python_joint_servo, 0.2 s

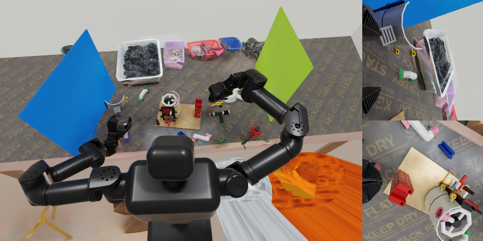R joints 58 -119 -64 -99 -30 3 67, 499 -217 228, 12 41 -91, 88 38 29, 0. L joints -74 96 -107 -138 67 -4 39, 454 307 142, 94 -10 -33, -15 -98 -16, 77. Camera -167 -34 1178, 49 0 -87, -3 -100 -1
right.servo_j([1.015, -2.071, -1.110, -1.734, -0.520, 0.058, 1.174])
right.gripper.move(0.000)
left.servo_j([-1.296, 1.682, -1.865, -2.408, 1.166, -0.075, 0.687])
left.gripper.move(0.077)

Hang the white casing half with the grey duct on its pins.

right.servo_j([0.992, -1.969, -1.093, -1.771, -0.479, 0.017, 1.210])
left.servo_j([-1.295, 1.612, -1.878, -2.384, 1.217, -0.085, 0.814])
